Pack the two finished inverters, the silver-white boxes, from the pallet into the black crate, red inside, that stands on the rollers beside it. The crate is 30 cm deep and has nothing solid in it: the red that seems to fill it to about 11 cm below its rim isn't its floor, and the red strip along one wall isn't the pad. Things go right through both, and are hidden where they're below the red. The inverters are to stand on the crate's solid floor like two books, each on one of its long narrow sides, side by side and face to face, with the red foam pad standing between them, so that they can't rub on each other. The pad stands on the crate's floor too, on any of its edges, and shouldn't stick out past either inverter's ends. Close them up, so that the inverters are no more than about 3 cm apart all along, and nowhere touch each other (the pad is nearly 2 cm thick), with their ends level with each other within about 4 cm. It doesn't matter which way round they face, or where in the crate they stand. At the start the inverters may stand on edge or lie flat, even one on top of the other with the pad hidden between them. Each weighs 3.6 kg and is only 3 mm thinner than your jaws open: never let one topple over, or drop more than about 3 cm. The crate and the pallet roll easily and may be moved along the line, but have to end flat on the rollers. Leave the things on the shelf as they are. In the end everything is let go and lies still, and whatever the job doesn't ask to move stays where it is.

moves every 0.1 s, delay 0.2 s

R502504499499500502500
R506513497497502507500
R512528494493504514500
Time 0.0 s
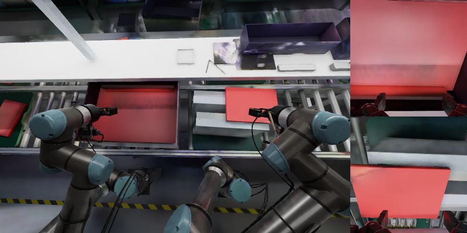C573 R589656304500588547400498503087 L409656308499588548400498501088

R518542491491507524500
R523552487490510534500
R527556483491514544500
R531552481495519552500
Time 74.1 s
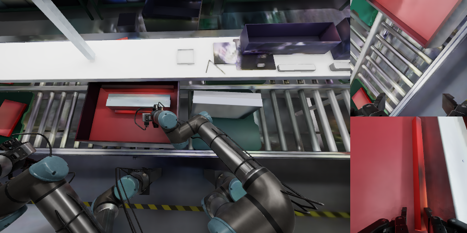C573 R454708316460585535504464593030 L339648257463588529550545426088

R508477493500500500505
R509476493
R508479494
R508479493500500500514
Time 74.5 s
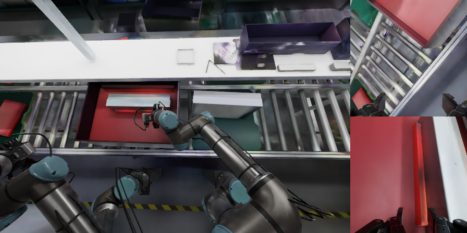C573 R455702314460585535504463593042 L339648257463588529550545426088

R508479493500500500514
R508478493500500500514
R509477492500500500514
R509477492501500500506
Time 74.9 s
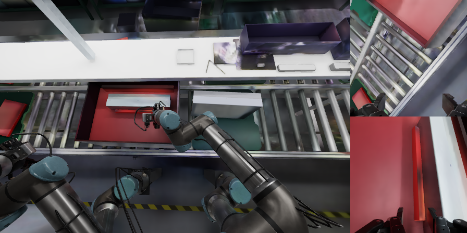C573 R457698313460585535504464593046 L339648257463588529550545426088

R509477492
R509477492
R508479493
R509479493500500500513
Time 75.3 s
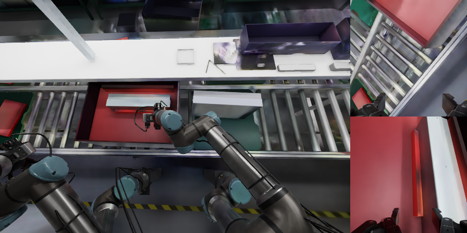C573 R459692311460585535504463593056 L339648257463588529550545426088

R509479493500500500513
R509478493500500500513
R509477492500500500513
R509477492500500500506
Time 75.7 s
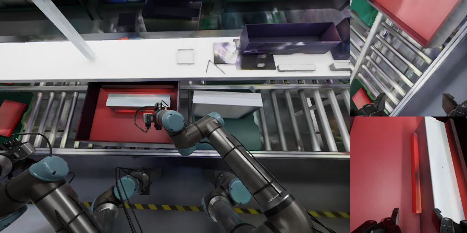C573 R461687309460585535504463593063 L339648256463588529550545426088

R509477492
R509477492
R508479493
R509479492500500500513
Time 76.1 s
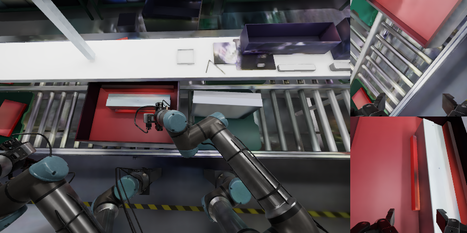C573 R463682308460585535504463593069 L339648256463588529550545426088

R509478492500500500513
R509478492500500500513
R509477492500499500513
R509477492500499500505
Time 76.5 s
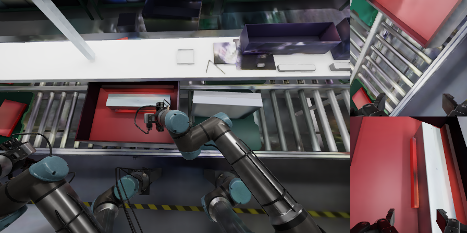C573 R465678306460585535504463593073 L339648256463588529550545426088

R509477492
R509477492
R509477492501500500506
R509477492501500500506
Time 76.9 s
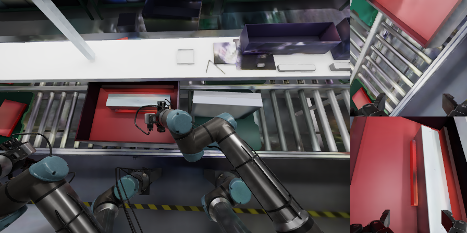C573 R467672304460585535504464593082 L339648256463588529550545426088

R509477492501500500507
R508480493500500500507
R506485495
R504490496
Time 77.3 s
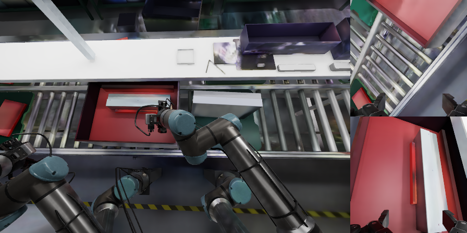C573 R469667302460585535504463593086 L339648256463588529550545426088

R503494498
R502497499
R501498499
hold
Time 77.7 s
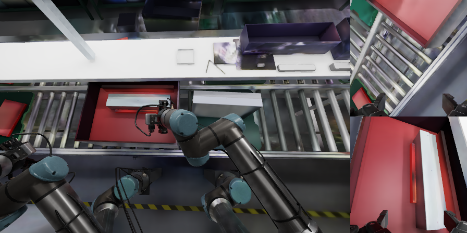C573 R470664301460585535504463593088 L339648256463588529550545426088

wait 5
R503502503
R511507512498500498500
R525514525496500496500
R542524539493499494500
